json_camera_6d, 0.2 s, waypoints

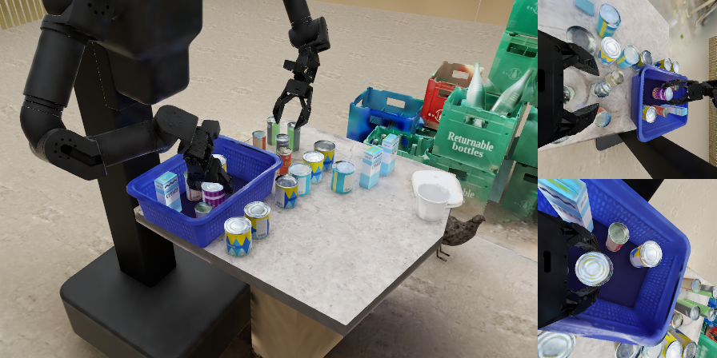R -164 44 1358, 8 50 86, 98 11 -16, 72. L 59 -178 1558, -33 94 5, -83 -31 45, 69. Camera 865, 0 -82 -57
{"right": {"position": [-0.164, 0.044, 1.358], "rotation": [0.176, -0.857, 0.485, 0.981, 0.111, -0.159], "gripper": 0.072}, "left": {"position": [0.059, -0.178, 1.558], "rotation": [-0.446, -0.103, -0.889, -0.833, -0.314, 0.455], "gripper": 0.069}}

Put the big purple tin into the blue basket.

{"right": {"position": [-0.165, 0.048, 1.364], "rotation": [0.176, -0.861, 0.478, 0.981, 0.114, -0.156], "gripper": 0.031}, "left": {"position": [0.059, -0.178, 1.558], "rotation": [-0.446, -0.103, -0.889, -0.833, -0.314, 0.455], "gripper": 0.069}}
